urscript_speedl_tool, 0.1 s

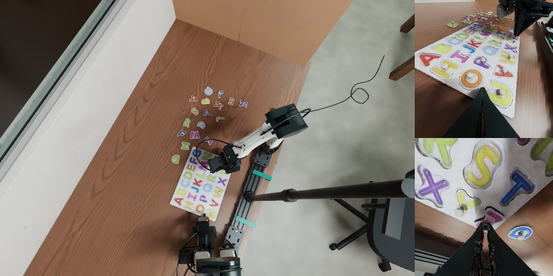R 112 1088 193, 2 100 2, -27 -1 96, 8. L -8 1097 -47, 1 47 88, 99 -13 6, 0. Camera 1115, 0 96 29, 100 0 0

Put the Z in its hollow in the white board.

speedl(in_tool([0.020, -0.002, 0.002, 0.02, 0.07, 0.01]), a=5) # right
rq_move(255) # right
speedl(in_tool([0.003, 0.000, 0.005, 0.00, 0.00, 0.00]), a=5) # left
rq_move(255) # left
